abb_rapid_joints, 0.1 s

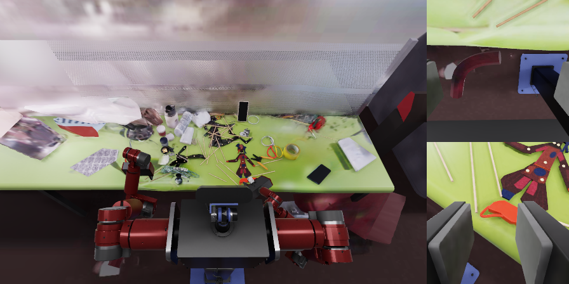R joints 103 -91 37 112 -9 -79 -162, 362 -174 103, 62 35 -71, 56 -82 8, 28. L joints -114 -90 105 -117 -10 139 -22, 381 431 139, 3 -2 -100, 0 -100 2, 78. Camera -191 32 1314, 57 0 -82, 0 -100 0
T_ROB_R: MoveAbsJ [103.3,-90.8,37.1,111.7,-8.6,-79.1,-161.6], vmax, fine, tool0;
T_ROB_R: g_MoveTo 28.2;
T_ROB_L: MoveAbsJ [-114.3,-90.3,105.4,-117.0,-9.8,138.5,-21.8], vmax, fine, tool0;
T_ROB_L: g_MoveTo 77.8;

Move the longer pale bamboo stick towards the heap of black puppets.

T_ROB_R: MoveAbsJ [111.5,-92.9,35.8,102.3,0.2,-77.2,-161.2], vmax, fine, tool0;
T_ROB_R: g_MoveTo 24.5;
